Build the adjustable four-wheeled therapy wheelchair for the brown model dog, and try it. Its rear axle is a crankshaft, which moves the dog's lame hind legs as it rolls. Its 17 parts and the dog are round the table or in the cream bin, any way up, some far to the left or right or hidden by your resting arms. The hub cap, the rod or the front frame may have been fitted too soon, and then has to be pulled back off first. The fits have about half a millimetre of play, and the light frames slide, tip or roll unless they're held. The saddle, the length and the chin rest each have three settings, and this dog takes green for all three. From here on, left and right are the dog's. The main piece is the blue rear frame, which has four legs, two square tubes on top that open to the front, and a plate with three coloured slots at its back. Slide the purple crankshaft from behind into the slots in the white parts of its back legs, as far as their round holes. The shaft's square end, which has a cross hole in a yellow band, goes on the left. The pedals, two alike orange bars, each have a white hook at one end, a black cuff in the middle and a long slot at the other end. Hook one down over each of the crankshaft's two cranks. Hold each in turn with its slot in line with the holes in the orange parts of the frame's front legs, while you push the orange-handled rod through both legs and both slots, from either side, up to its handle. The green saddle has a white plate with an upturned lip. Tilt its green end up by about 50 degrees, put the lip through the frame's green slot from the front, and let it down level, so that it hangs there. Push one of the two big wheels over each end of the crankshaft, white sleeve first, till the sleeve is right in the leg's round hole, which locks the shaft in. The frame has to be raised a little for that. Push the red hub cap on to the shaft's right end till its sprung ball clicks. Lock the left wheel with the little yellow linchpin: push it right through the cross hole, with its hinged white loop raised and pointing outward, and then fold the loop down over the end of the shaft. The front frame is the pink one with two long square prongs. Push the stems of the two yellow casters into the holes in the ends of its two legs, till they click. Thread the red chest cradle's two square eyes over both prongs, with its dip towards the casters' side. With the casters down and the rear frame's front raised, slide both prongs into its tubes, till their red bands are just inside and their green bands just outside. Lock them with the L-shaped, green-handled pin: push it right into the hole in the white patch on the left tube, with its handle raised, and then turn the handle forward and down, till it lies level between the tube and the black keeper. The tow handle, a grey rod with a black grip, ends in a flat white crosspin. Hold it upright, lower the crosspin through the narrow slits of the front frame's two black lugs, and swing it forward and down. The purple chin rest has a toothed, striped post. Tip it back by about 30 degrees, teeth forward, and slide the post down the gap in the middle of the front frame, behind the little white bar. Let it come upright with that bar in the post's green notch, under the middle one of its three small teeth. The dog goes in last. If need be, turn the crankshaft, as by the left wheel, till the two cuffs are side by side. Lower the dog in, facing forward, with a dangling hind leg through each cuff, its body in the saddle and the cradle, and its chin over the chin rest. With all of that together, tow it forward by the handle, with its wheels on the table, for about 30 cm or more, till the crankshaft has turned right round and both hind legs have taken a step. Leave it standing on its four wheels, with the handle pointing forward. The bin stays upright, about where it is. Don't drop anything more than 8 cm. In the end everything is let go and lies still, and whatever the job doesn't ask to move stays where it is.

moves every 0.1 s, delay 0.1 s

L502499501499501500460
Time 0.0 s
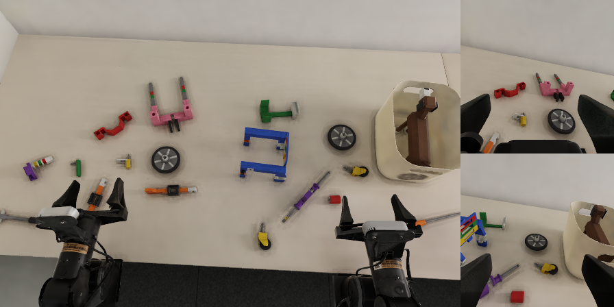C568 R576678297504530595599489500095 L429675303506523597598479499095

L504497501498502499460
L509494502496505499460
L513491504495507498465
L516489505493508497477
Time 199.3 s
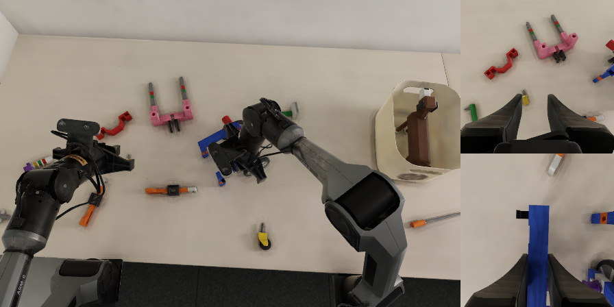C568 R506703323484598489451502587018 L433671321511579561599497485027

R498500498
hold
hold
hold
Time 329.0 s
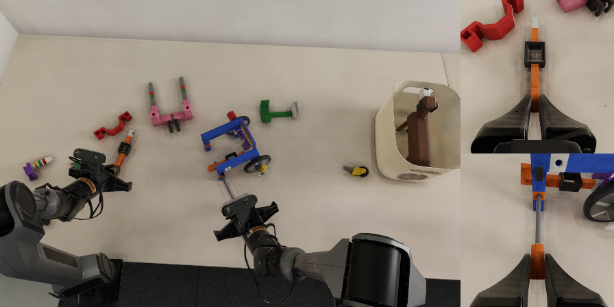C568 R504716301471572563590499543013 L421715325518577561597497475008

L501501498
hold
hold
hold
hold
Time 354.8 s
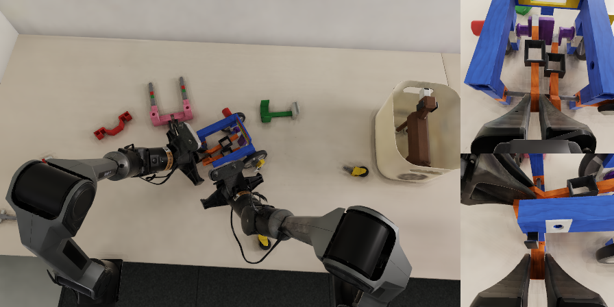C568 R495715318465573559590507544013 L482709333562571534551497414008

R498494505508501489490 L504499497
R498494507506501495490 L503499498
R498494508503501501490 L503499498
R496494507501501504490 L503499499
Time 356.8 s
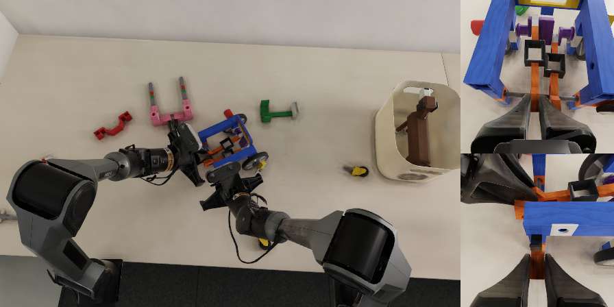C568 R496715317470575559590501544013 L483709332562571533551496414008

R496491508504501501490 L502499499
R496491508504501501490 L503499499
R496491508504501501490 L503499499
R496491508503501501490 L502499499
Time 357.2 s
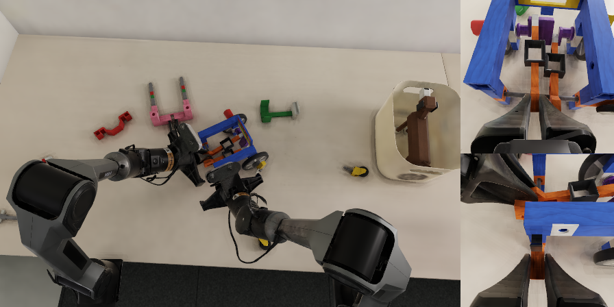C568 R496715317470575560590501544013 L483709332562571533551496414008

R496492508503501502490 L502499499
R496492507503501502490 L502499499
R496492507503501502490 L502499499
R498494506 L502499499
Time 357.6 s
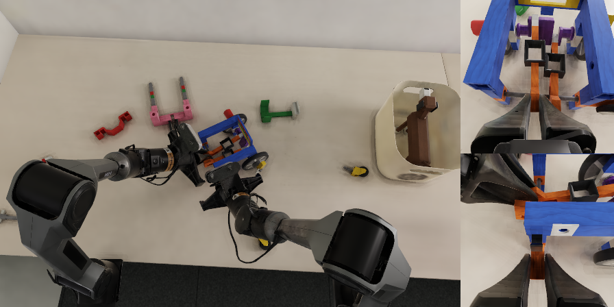C568 R496715317470575560590501544013 L483709332562571533551496414008

R499496504502500501490 L502499499
R500497503 L503499499
R501498501501500500490 L503499499
R501498502 L502499499
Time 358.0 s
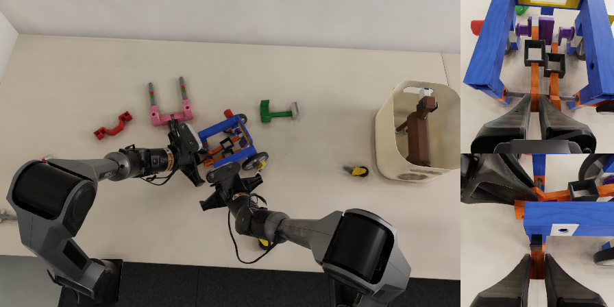C568 R496715317470574560590501544013 L483709332562571533550496414008

R500498502 L502499499
R500498502 L503499499
R500498502 L502499499
R500498502 L502499499
R500498502 L502499499
R500498502 L502499499
R500498502 L502499499
R500498502 L502499499501502499514
R500498502 L502499499501502499509
R500498502 L502499499501502500506
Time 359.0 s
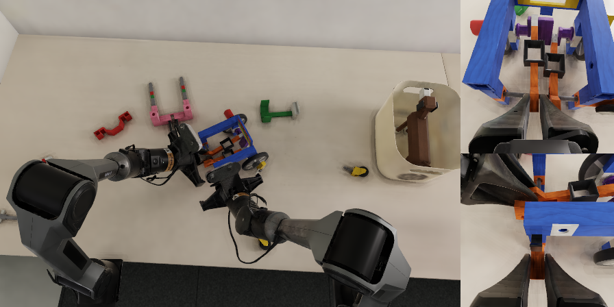C568 R496715317470574560590501543013 L483709331563571532550495413019

R500498502 L500499503
R500498502 L500499503
R500498502 L500499503
R500498502 L500499503
R500498502 L500499503
R500498502 L500499503
R500498502 L500499503
R500498502 L500499503
R500498502 L500499503
R500498502 L500499503
R500498502 L500499503
R500498502 L494496500
R500498502 L489492498
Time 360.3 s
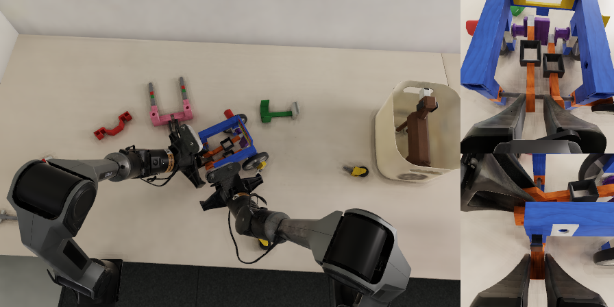C568 R496715317470574560590501544013 L483709331563571532549495413018

R500498502 L483488496501499501500
R501498503 L479485494
R503498505 L480485495
R504498505500503501490 L481487496
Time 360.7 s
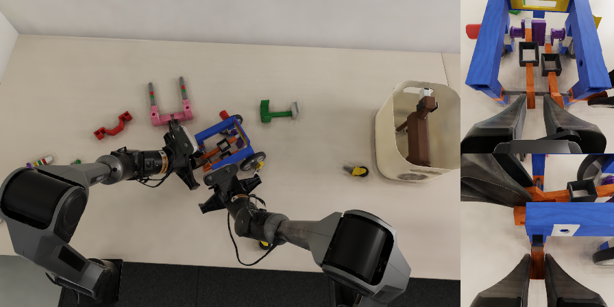C568 R495715316469574559588500547013 L479705329564571531548495413018

R504498506500503501490 L485493499
R502498502 L486497506501496503500
R500499500 L486499512501494503500
R498500497 L485499515502493503500
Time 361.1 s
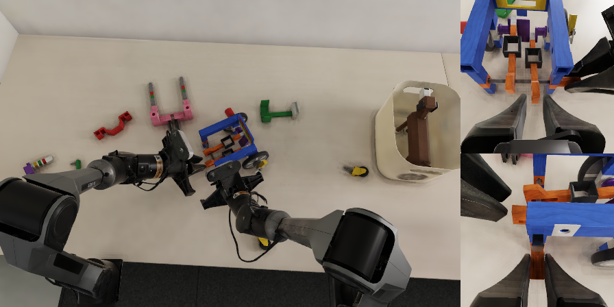C568 R496715319471574561590500544013 L480704324566570527543493410017

R498500497 L485499516503493503500
R498500497 L485499516503493504500
R498500498 L487499514502493504500
R499500498 L490499511502495503500
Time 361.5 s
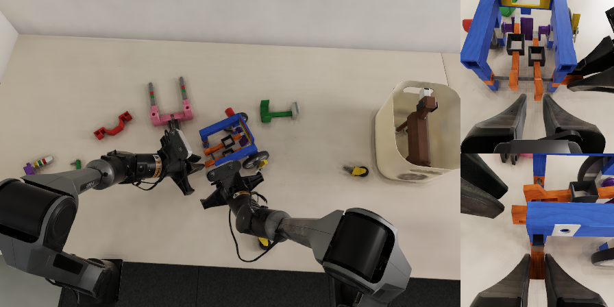C568 R496715319471574561590500544013 L478704326564571529546495412017

R499500498 L494499508501497501500
R499500498 L498498505
L500498503
L501499502
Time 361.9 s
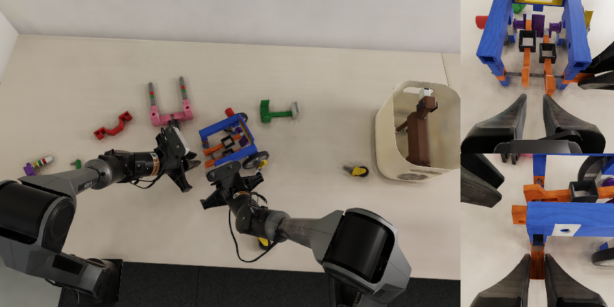C568 R496715318471574560590500544013 L476704328563571532549496413017

hold
hold
hold
hold
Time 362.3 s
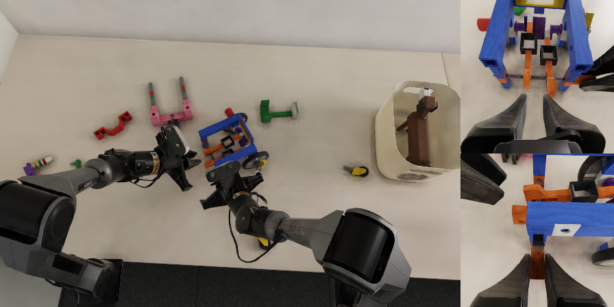C568 R496715318470574560590500544013 L476703328563571532549496413017

R500500500500500500514
R500500500500500500509
R500500500500500500506
hold
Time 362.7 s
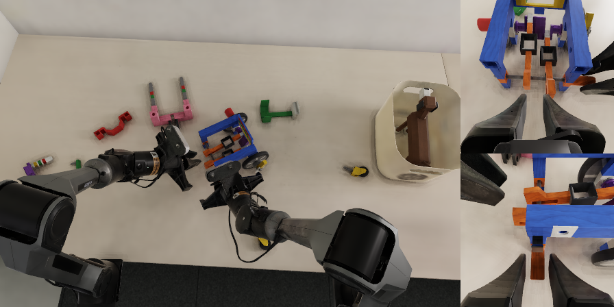C568 R496714318470574561590500544022 L476703328563571532549496413017

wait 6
L497497498
L494495496
L486487499502498500500
L481479501504496501500
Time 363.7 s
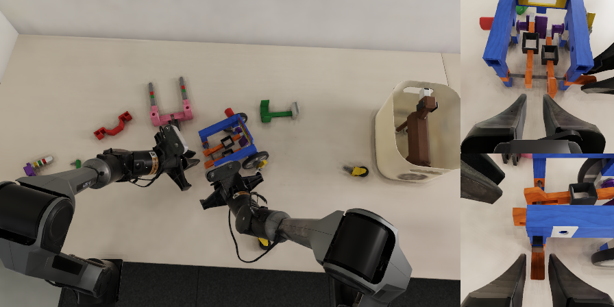C568 R496714318470574561590500544022 L474702329562571533550497414017

R501499498 L473473514509489502500
R501498497 L468471527513483504500
R503494494 L457469535516477506500
R506490491 L449466538517472507500
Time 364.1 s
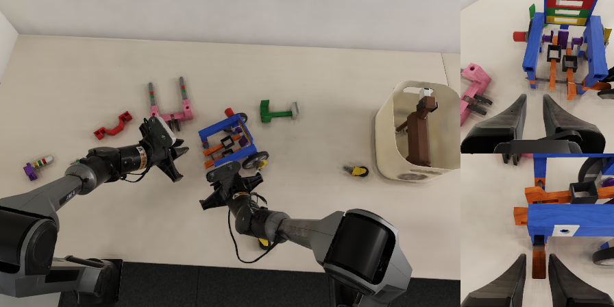C568 R496714318470574560590501543022 L466692336554567551563508423017

R508486489 L441464532514469508500
R509483488501500500500 L436465525511468508500
R508472491503499503520 L432467512506466506500
R506461495506499505520 L430468502503466505500
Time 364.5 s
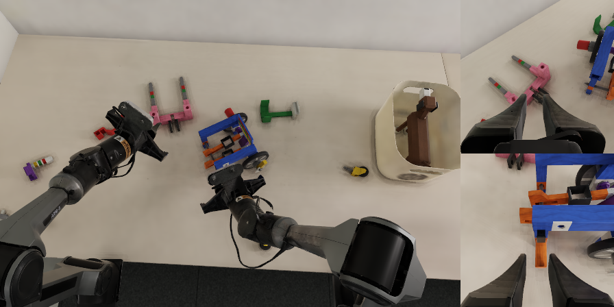C568 R497708314468573561590503544031 L448681345527561574584524451017

R492451503506497510510 L441475492501469503500
R492466504504497508500 L458484486496478499500
R482463508503495511500 L463488476491480496500
R465463514500492515500 L474492463486484492500
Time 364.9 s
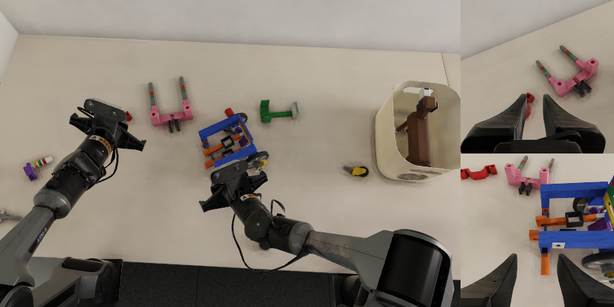C568 R494695315460566564588509547041 L432675342502562578594525478017

R449459521498489519500 L482494452483485487500
R443463529494486518500 L501497450483492484500
R445472534490484515500 L513498455485498483500
R460486542486484507500 L517496466490502486500
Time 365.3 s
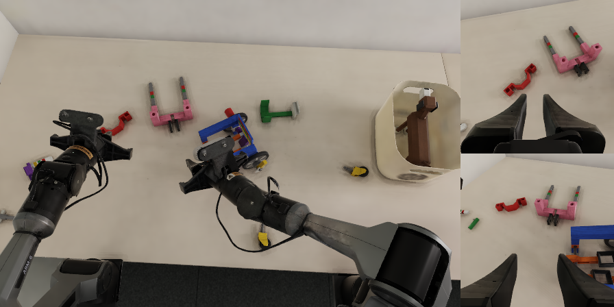C568 R475681324439557555578530555041 L429673327503575566599507488017

R475497548483486501500 L517495475493503489500
R502512553482492492500 L511495487497503494500
R524523556482497485500 L506496494499502498500
R541528552484503481500 L502497498
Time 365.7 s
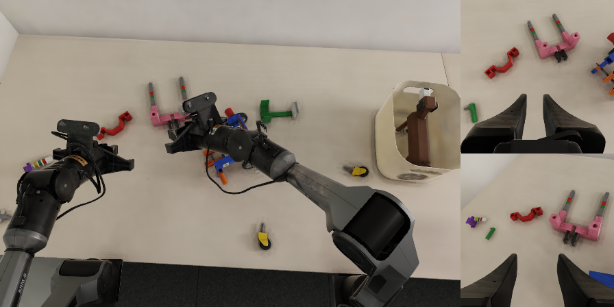C568 R471681341435566537572539557041 L433672321512579560599496486017

R549529548485507480500 L501497499
R554526542487510481500 L500497499
R557524539489512482500 L500497499
R560521536490514482500 L500498499
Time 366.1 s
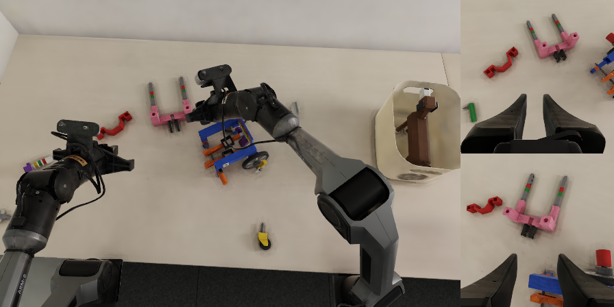C568 R487689356452582532584532545041 L433672321512579561599496486017

R562519534491515482500
R566517532492517482500
R569516530492518482500
R571516527492520482500
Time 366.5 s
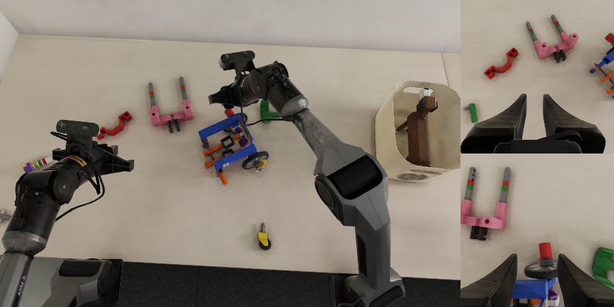C568 R507694366473591531594518527041 L433671321512578561599496486017

R572517524492521483500
R554527514492516486500
R536536505492510490500
R518534501494504494500
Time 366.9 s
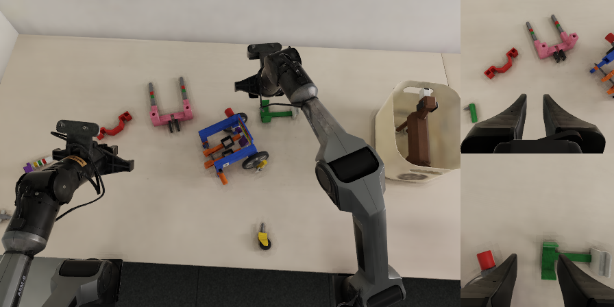C568 R525700372493596526600505508041 L433671321512578561599497485017

R509528501496502496500
R506517501498501498500
R505509502
R504504502
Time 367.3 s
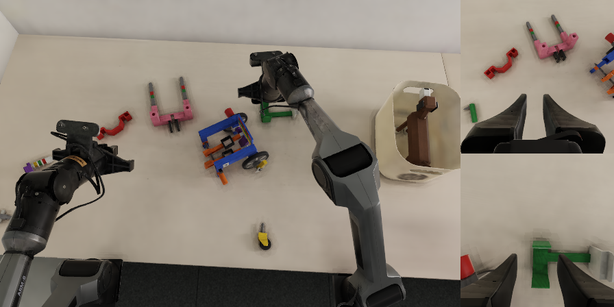C568 R526706371495597523600503508041 L433671321512578561599497485017

R504504502
R504504502
R504504502
R504503502
R504502501
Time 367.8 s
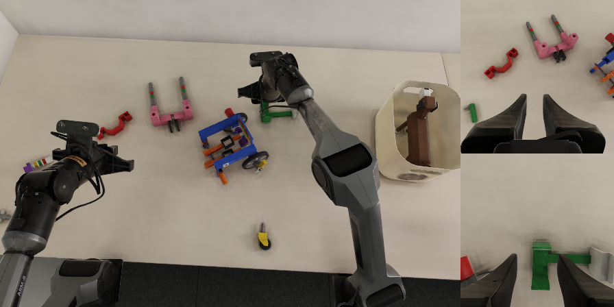C568 R526707371495597523600503508041 L433671321512578561599497485017

R503502500
R502501500
hold
hold
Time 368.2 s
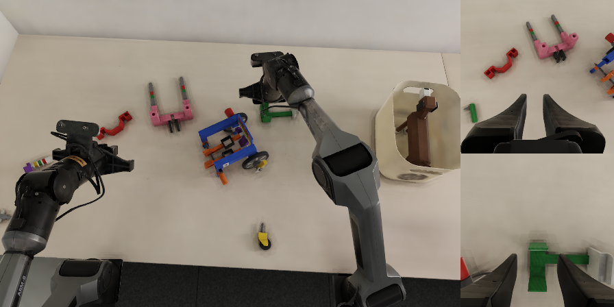C568 R527707371496597523600502507041 L433671321512578561599497485017

hold
R500504502
R500509503
R500514504
R499517505
R499518505
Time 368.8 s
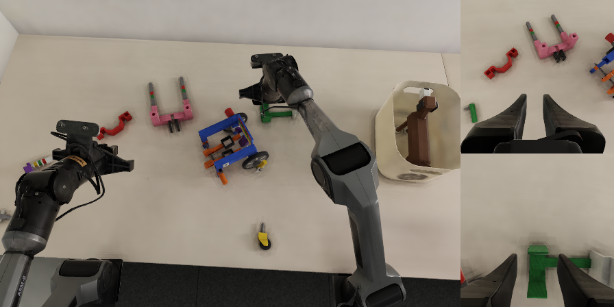C568 R527711372496597523600503507041 L433671321512578561599497485017

R500518505
R500513504
R500509504
R499505503
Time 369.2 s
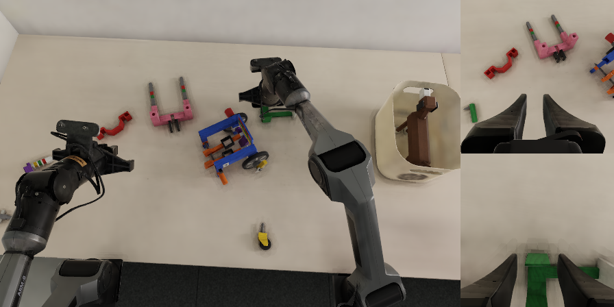C568 R527716373496597523600502507041 L433671321512578561599497485017

R499502502
hold
R499498502
R499497502
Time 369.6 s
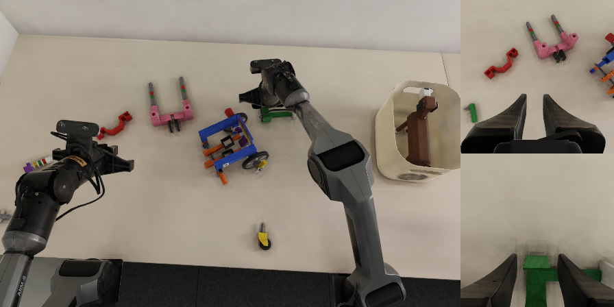C568 R527717373496597522600502507041 L433671321512578561599497485017

R499498502
R499498502
R499498502
R499498501
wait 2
R500500500500500499460
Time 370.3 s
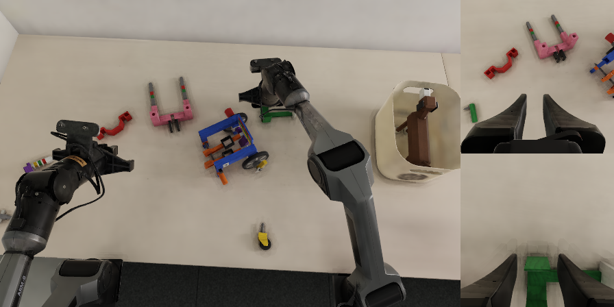C568 R527717374496597523600502507041 L433671321512578561599497485017

R500500500500500499460
R500500500500500500474
R499500498499500500478
R499500499499500500478
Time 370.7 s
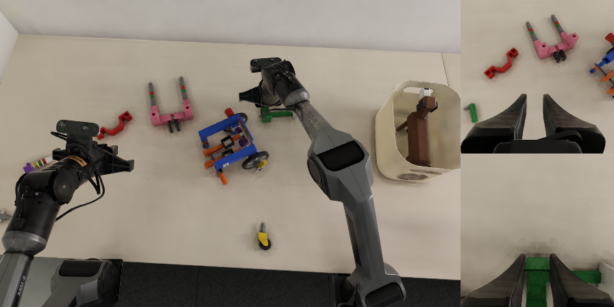C568 R527716374496597523600502507023 L433671321512578561599497485017

R499500499499500500478
R500500498
R500501497
R500501497
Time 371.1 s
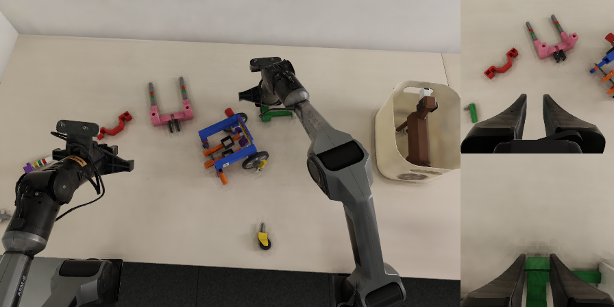C568 R527716375496597523600502507023 L433671321512578561599497485017

R500500498
hold
hold
hold
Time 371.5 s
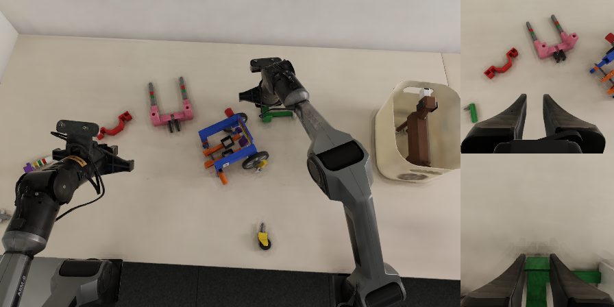C568 R527717374497597523600502507023 L433671321512578561599497485017

hold
R499498500
R500496500
R500489501
R500482501
R511479503501505500490
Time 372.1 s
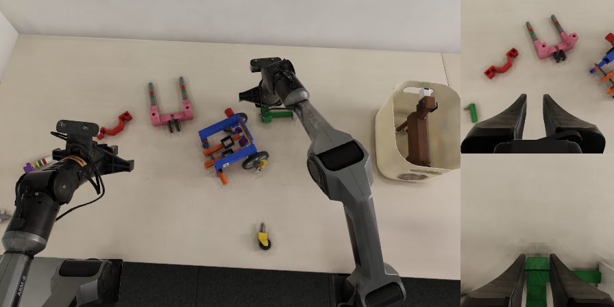C568 R527715374497598522600502507023 L433671321512578561599497485017

R522479505501510500490
R542483507501519500490
R558488508501526500490
R570493506501530500490
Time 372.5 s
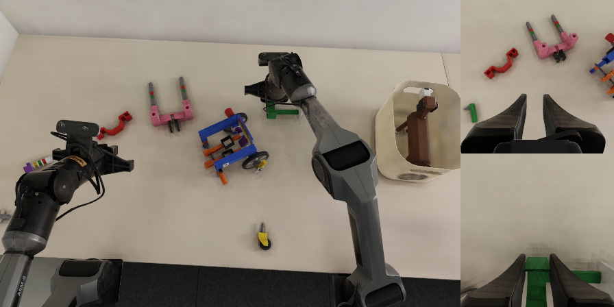C568 R536710375499598522600503491023 L433671321512578561599497485017

R574497503501532499490
R568499500502530499490
R560499500503528499490
R540505501504519500490
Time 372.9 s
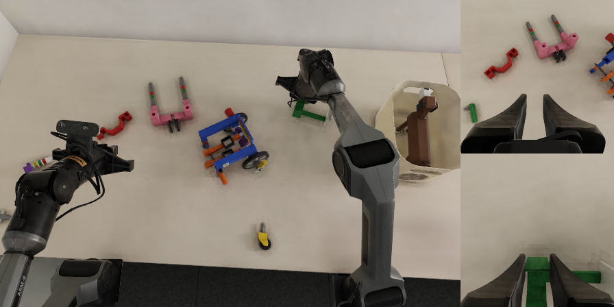C568 R557711373508598519591501458023 L433671321512578561599497485017

R525511503503511500490
R511512504503504500490
R505510504
R504507504
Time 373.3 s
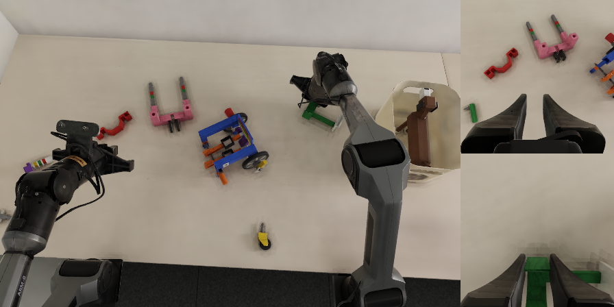C568 R562714373509598520586502449023 L433671321512578561599497485017

R504505503
R504503503
R504503503
R504503502
R504503502
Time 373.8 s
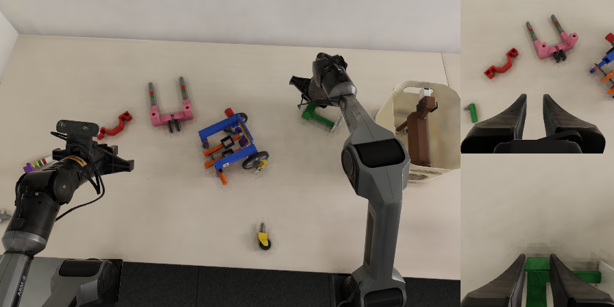C568 R562714374509598520586503449023 L433671321512578561599497485017

R504503502
R503502501
R502501501
hold
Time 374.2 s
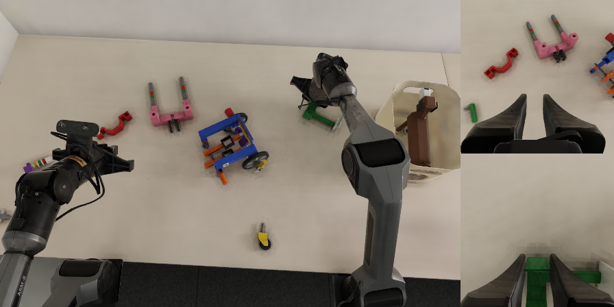C568 R563715374510597521586502449023 L433671321512578561599497485017

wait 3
R499502500
R499505499500499499490
R499506499
R499506499
R498505499
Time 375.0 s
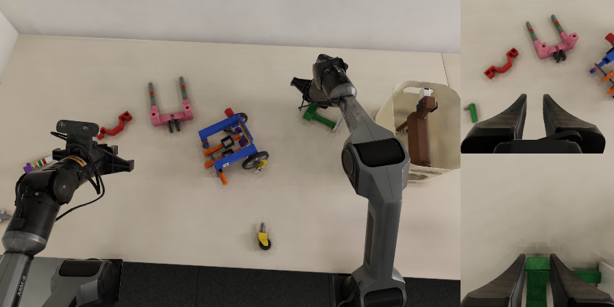C568 R563716374510597521586502449023 L433671321512578561599497485017

R498504499
R497503499
R497502499
R497502499
R497502500
R497502499
R498502499
R499502500
R500500500
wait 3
R500500500500500500514
R500500500500500500509
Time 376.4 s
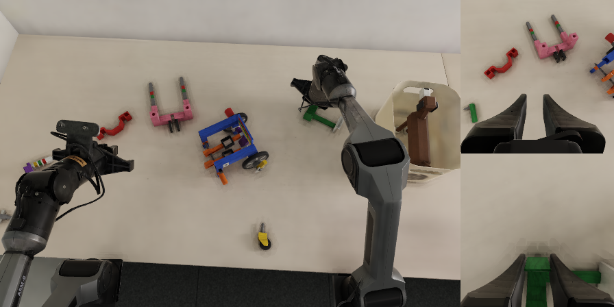C568 R563717374511597521586502449024 L433671321512578561599497485017

R500500500500500500507
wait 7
R500496499
R499494499
R498487497
R497481495
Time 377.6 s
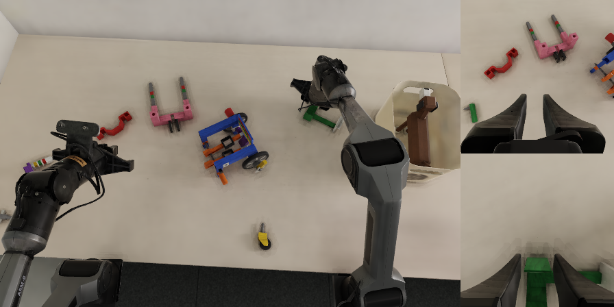C568 R563717374510597521586502450033 L433671321512578561599497485017

R498477492499493496509
R500478489498486492509
R502483488497476486506
R503488487496469482500
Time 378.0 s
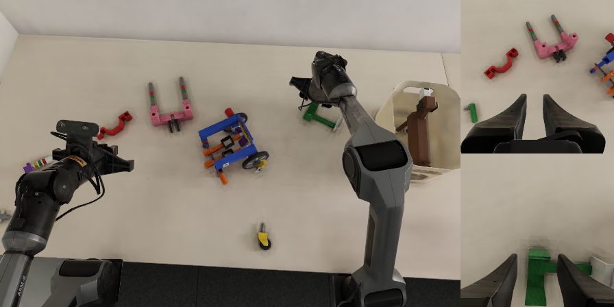C568 R563710372514596522592496460041 L433671321512578561599497485017

R504490488495464479500
R503490490495462478500
R502488493495461478500
R502488494495461478500
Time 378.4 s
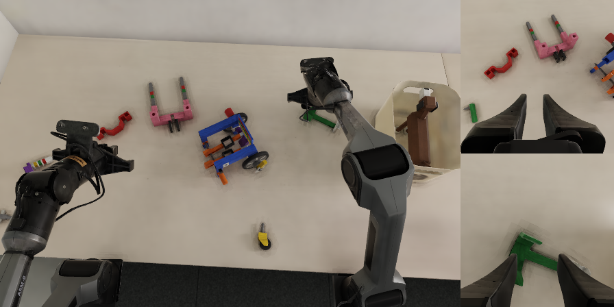C568 R566708367526594523596473501041 L433671321512578561599497485017

R501487495495461478500
R501488495494461478500
R499489496493462478500
R499489496493462478500
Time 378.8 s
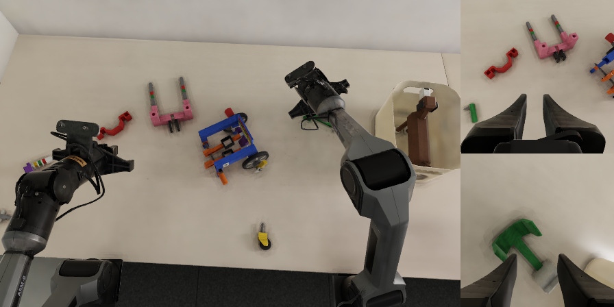C568 R567704366536588529577454543041 L433671321512578561599497485017

R498491496492462478500
R497492496492462478500
R495494496491463478500
R494496496491463477500
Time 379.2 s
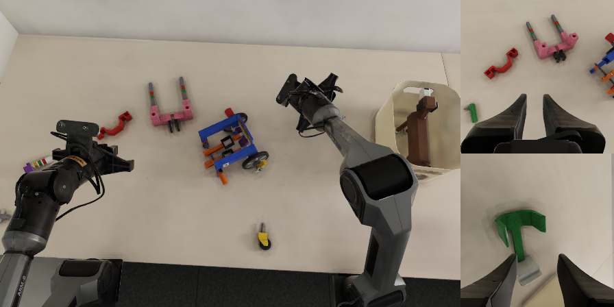C568 R567702365543583537540447575041 L433671321512578561599497485017

R493497496490463477500
R492499496490463477500
R491500495490463477500
R491501495489463477500
